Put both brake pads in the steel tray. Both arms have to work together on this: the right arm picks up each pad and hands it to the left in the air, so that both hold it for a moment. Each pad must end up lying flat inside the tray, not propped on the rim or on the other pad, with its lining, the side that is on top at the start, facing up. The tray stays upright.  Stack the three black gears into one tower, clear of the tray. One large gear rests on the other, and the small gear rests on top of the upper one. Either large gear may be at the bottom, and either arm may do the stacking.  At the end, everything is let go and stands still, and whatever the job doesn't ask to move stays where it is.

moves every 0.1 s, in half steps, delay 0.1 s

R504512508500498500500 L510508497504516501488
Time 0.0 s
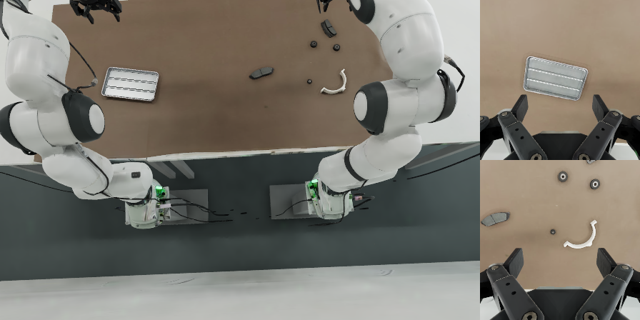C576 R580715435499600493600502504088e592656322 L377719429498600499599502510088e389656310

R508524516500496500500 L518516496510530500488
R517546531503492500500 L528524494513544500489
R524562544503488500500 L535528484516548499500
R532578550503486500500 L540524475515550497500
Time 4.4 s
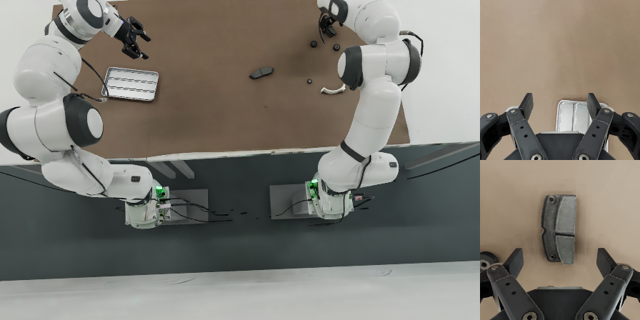C576 R601788475502600499590499543088e594683363 L407747421547588498496500400076e389655307

R498500506 L511492506499502494500
R498500506 L511492506499502494500
R498500506 L511492506499502494500
R498500506 L509492505499502494500
R498500506 L509492505499502494500
R499500504 L508494506499502494500
R499500504 L508496506
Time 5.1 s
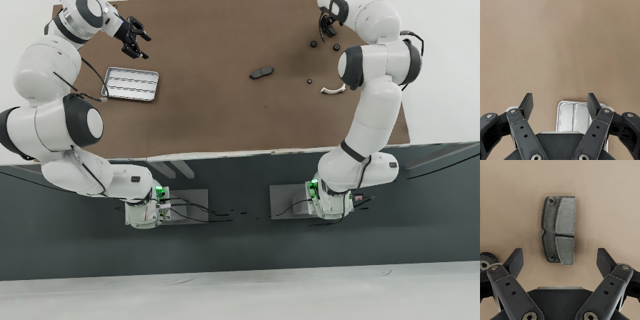C576 R601788476501600499590499543088e595683363 L407746421548588498495500400076e389656307

L506498505
L506498505
L506496505
L506496505
L506496505
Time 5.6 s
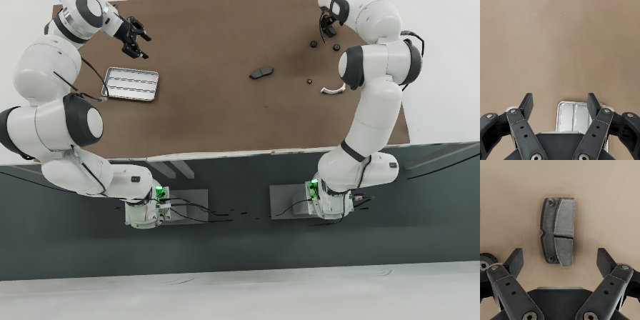C576 R601788476500600499590500543088e595683363 L407746421548588498495500400076e389656307

L506496505
L506496505
L504498505
L502500504
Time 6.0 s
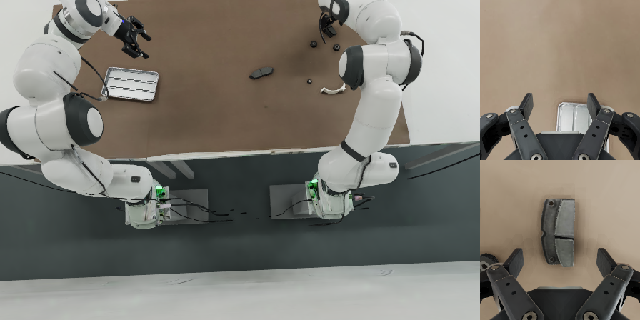C576 R601788476500600499590500543088e595683363 L408746421549587498495500400076e389656308

hold
hold
hold
hold
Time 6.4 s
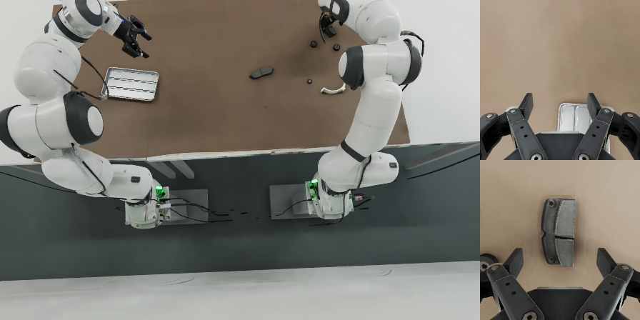C576 R601788476500600499590500543088e595683363 L408746422550587497495500400076e389656308

hold
R500506500
R499512502
R499516502
R499520502
R499520502
R499518502
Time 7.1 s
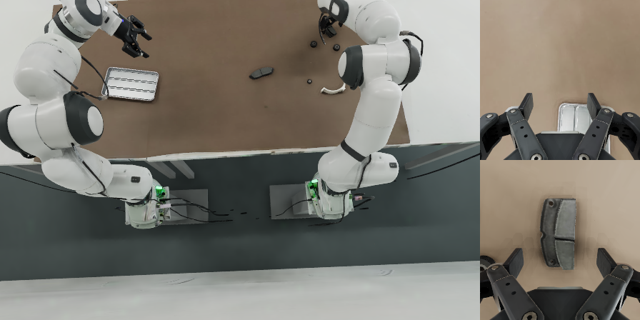C576 R601791476500600499590500543088e595684364 L408746422550587497495500400076e389656308

R499518502
R499518502
R497518500
R497516500
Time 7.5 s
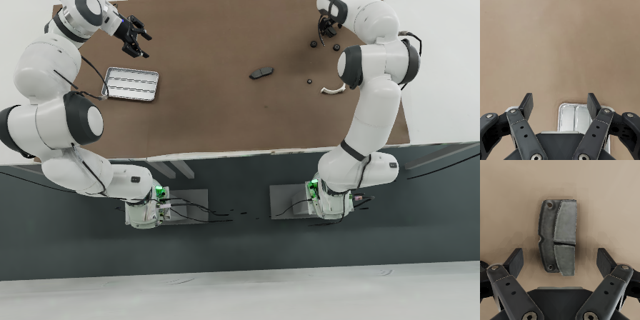C576 R601794476500600499590500543088e595685365 L408746422550587497495500400076e389656308

R497514500
R498514499
R498512499
R498514499
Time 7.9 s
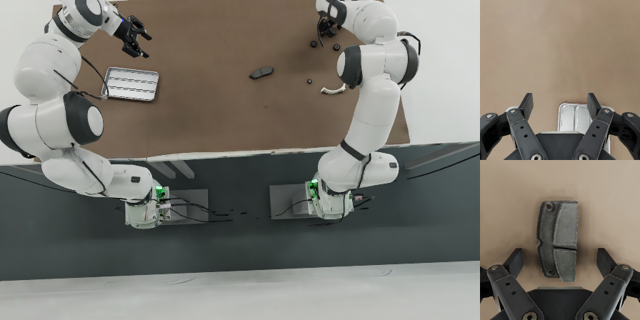C576 R601795476500600499590500543088e595686365 L408746422550587497495500400076e389656308

R498516499
R498520499
R500500500
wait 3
R500490500
R500478500
R500478500
R500482497
R499486492
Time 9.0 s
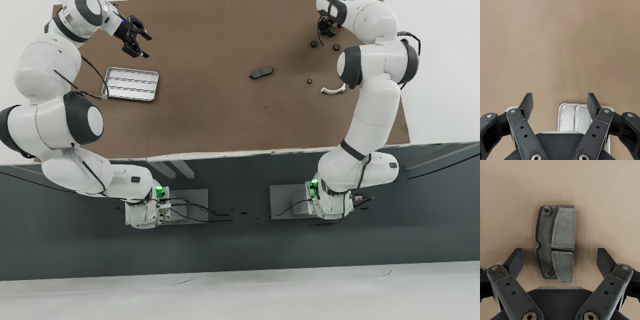C576 R601794478500600501590500543088e595686365 L408746422550587497495500400076e389656308

R499490489
R500492487
R500490487
R500490487
R500490487
R500492487
R498492486
R499490489
R499490489
R499490489
R499490489
R499490489
R497492490
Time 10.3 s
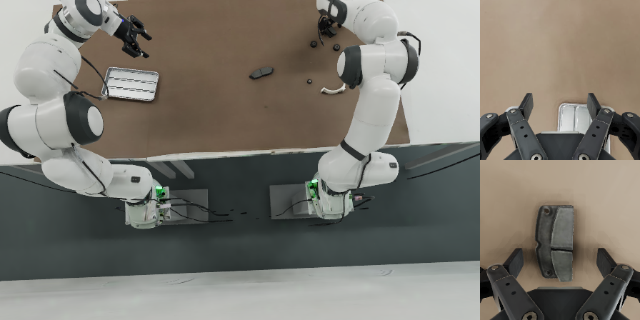C576 R601794478500600500590500543088e595686365 L408746422550587497495500400076e389656308

R499494492
R499498494
R499500494
R499502494
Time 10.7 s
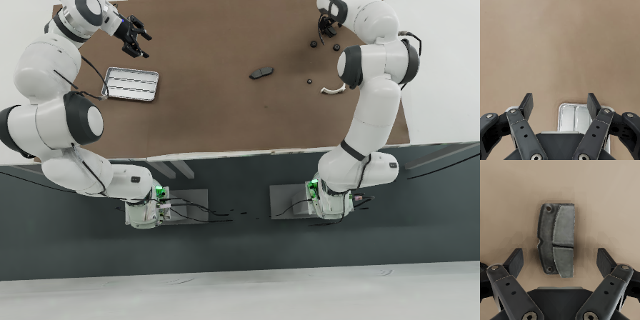C576 R601792477500600500590500543088e595685365 L408746422550587497495500400076e389656308

R499502494
R499502494
R499502494
R501502496
R501502496
R493502492500500500460 L507500501
R486502489500498500460 L514502501
R486502489500498500460 L524506501
R490500490500500500460 L532508502
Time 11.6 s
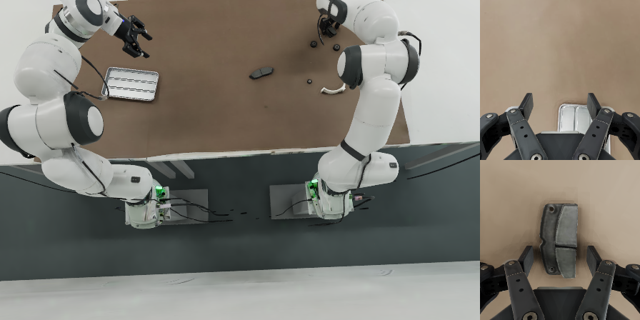C576 R600793477500600499590501544051e595685365 L409746421550586497494500400076e389656308

R496500492501500498460 L539512505
R499502492500500500460 L544518506
R499504494501500498460 L551522509
R499504494501500498460 L555524510
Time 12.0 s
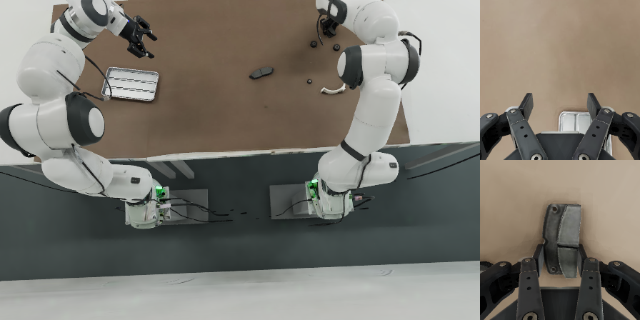C576 R599792476499600499590501544043e595685364 L415746421551586496492500400076e390656308

R498474493 L559526513
R498446493 L559528513
R478426486501492498490 L553526513
R459414478501484498490 L546526513
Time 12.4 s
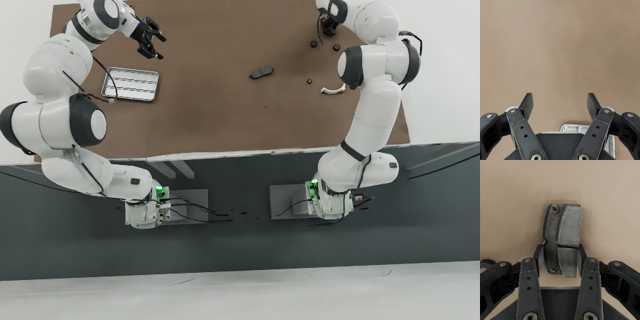C576 R599788476499600499590501544043e594683363 L424748421551586496492500400076e391656309

R444412472501478498490 L540524513
R457440474500484497490 L529520512
R452464468501484496490 L529518512
R444484464501482496490 L530518513
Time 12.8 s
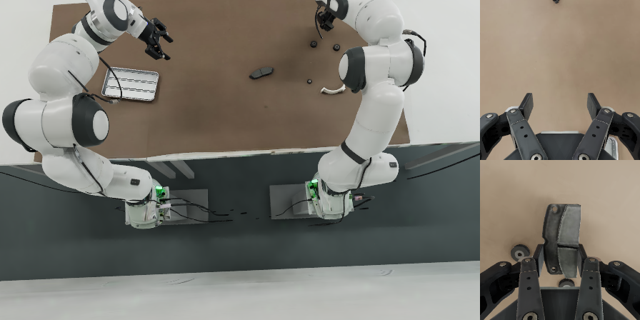C576 R590777473497600499585503552043e593678358 L429750422551586496492500400076e392656310

R432492460501480496490 L536520513
R445494467502482494490 L530520513
R443492469503482492490 L531520512
R443492469506480492490 L533520513
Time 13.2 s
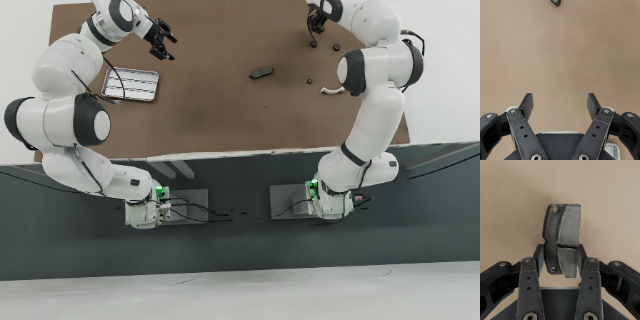C576 R579777468496600497580505560043e590675355 L433751422550586496492500400076e393656311

R435494467506478492490 L536520513
R450494474506482492490 L531520512
R445494473506482492490 L531520512
R442494473508482493490 L533520513
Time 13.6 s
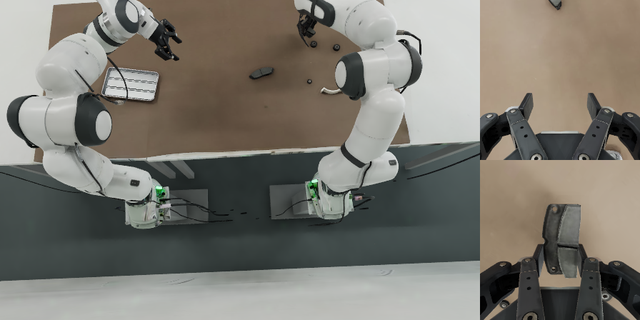C576 R568776462497600496574505567043e587672352 L437752422550586496492500400076e394657312

R435494470508478493490 L537520514
R450494476508482493490 L533518513
R448494475508482493490 L533518513
R444494474508482493490 L535518514
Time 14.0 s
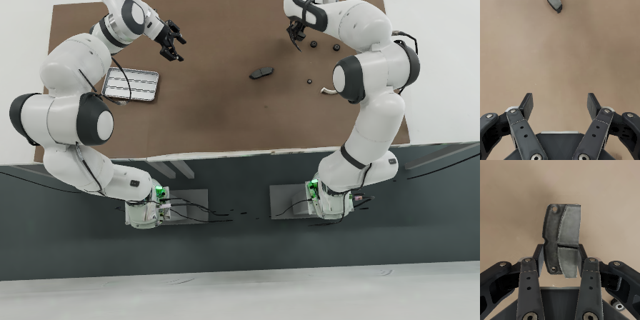C576 R556776457497600496567505574043e585670349 L441753422550586496492500400076e394657312

R435494473508478493490 L536520515
R448494480508482493490 L532518515
R446494478508482493490 L533518516
R443494479508480496490 L536518515
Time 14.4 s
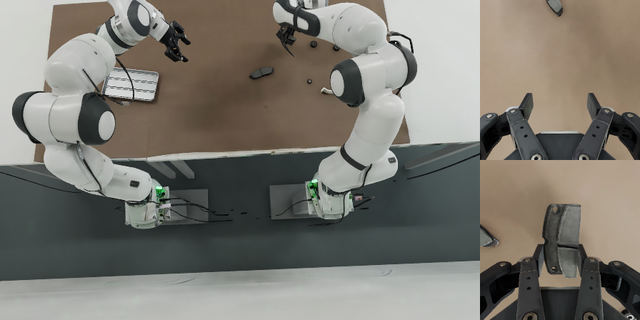C576 R545776452498600496560505580043e582669347 L445755422550586496492500400076e395657313

R436494475508478496490 L539520518
R448494482509482495490 L535518517
R446494481509482495490 L535518517
R442492480509482495490 L537518518
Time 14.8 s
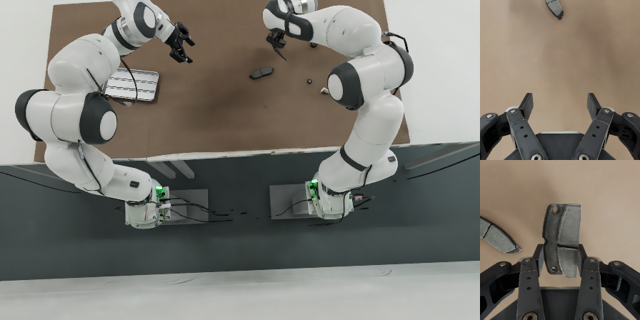C576 R535776447498600496552505586043e580669346 L449757422550586496492500400076e396658314

R433492476508480496490 L538520519
R447494484508484496490 L534518519
R445494483508482496490 L535520520
R442494483509480495490 L537520521
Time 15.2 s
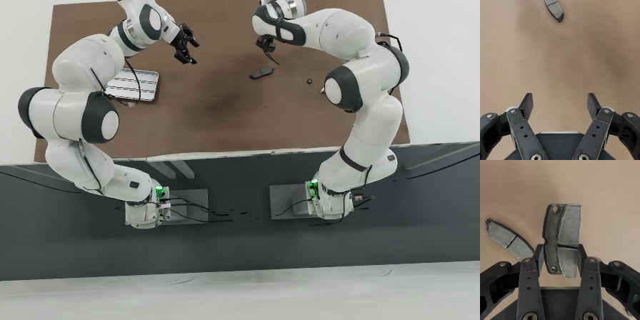C576 R523775442498600496544505590043e577668345 L453758422550587496492500400076e397658316

R433494479509478495490 L540522521
R444494484508482496490 L534518521
R440494486508482496490 L534520521
R437494487508482496490 L532522520
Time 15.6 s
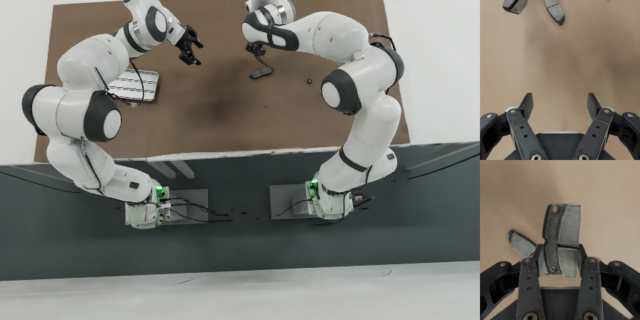C576 R513775437498600496535504594043e575668344 L457761423550587496492500400076e398659317

R428494485508480496490 L535524520
R439496493508484496490 L532522517
R435496495508482496490 L531522519
R431498497507482498490 L531522519
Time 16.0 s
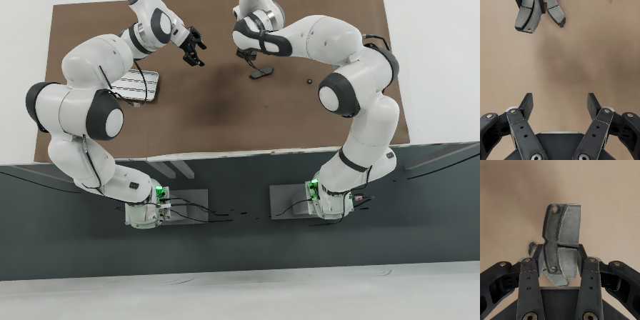C576 R503774431499600497526503597043e572669342 L460763423550587496492500400076e399660319

R420498496507478498490 L531524519
R433500501505482496490 L527522518
R429502500505482496490 L527522518
R430502502505484496490 L525522517
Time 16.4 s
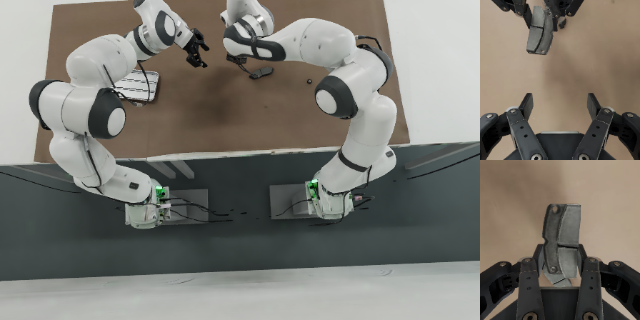C576 R492773426499600498516503599043e569669342 L463766423550587496492500400076e400660320

R430502502505484496490 L525522517
R441502505505486496490 L522520517
R448504508505490496490 L522520517
R457504513505492496490 L521518516
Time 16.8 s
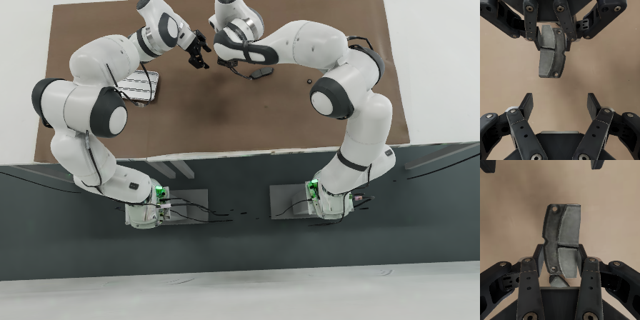C576 R483773422499600498509502600043e566671343 L464768423550587496493499400076e401661322

R465504516505494496490 L521516516
R469502517504496495490 L519514518
R472502516505496496490 L518514516
R478502518 L517512518
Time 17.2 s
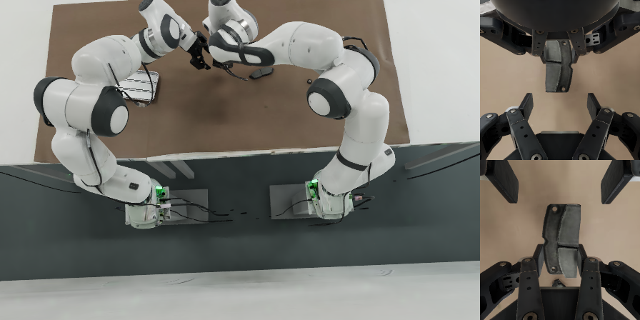C576 R479773421499600497506503600043e564672344 L465769423550587496493499400076e401661322

R486504522 L518514516
R490504523 L521518516
R493504525 L521516516
R493502525 L521518516
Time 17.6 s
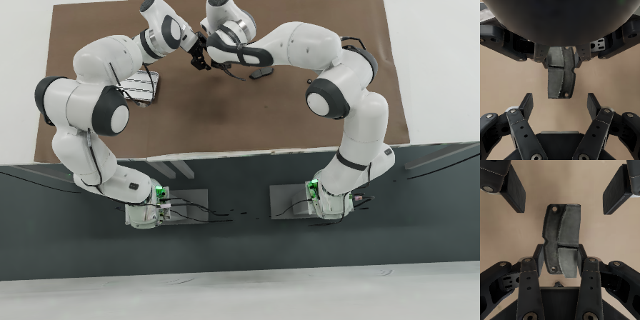C576 R478773421499600498505503600043e564673344 L466771423550587496493499400076e402662323

R493502525 L519516515
R493504525 L518512516
R494504524 L515510517
R493504522 L515508517
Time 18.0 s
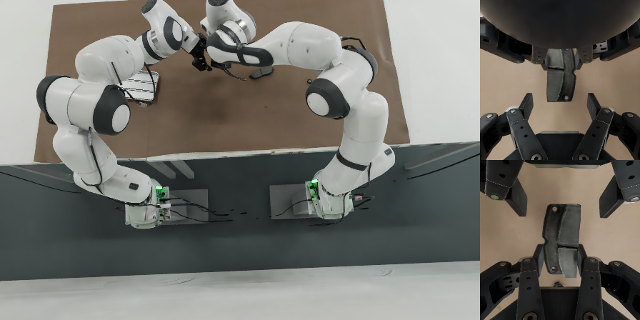C576 R478773421499600498505502600043e563673344 L466772423549587496493499400076e402662324

R494504524 L513506515
R494504524 L513506515
R494504524 L513506515
R494504524 L513506515
R494504524 L513506515
R492504519 L512506514
R493504512 L507504511
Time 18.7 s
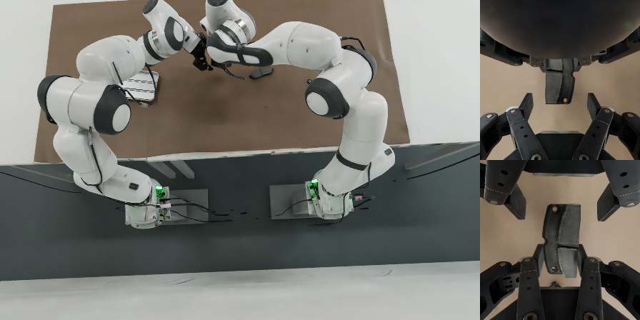C576 R478773423500600499504501600043e563674344 L468772424550587497494500400076e402662324

R495502506 L502502507
R498500503 L499500504
L498498503
L498498503
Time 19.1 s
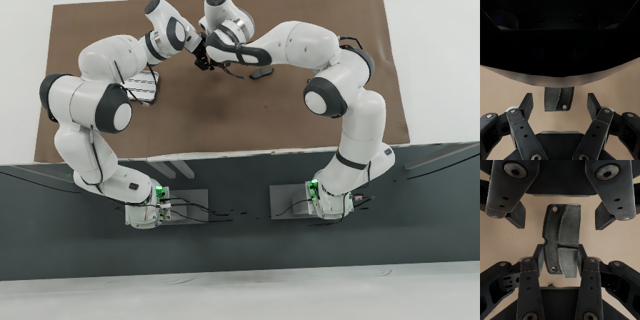C576 R477774424500600499504501600043e562675345 L469773425550587497494500400076e403663325

L498498503
hold
hold
hold
